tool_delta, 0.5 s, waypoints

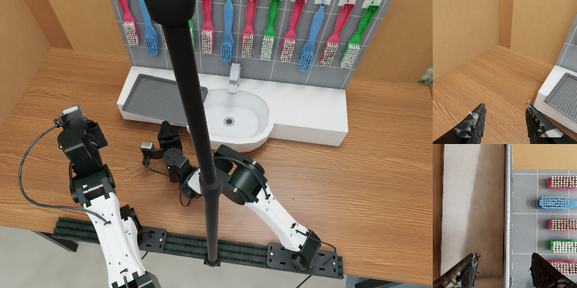R -171 880 586, -28 1 96, -1 -100 1, 43. L -371 697 478, -44 26 86, 89 0 45, 40. Camera 981, 0 86 51, 100 0 0

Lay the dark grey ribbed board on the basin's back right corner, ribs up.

R500500546500497500501 L500500500500500500501
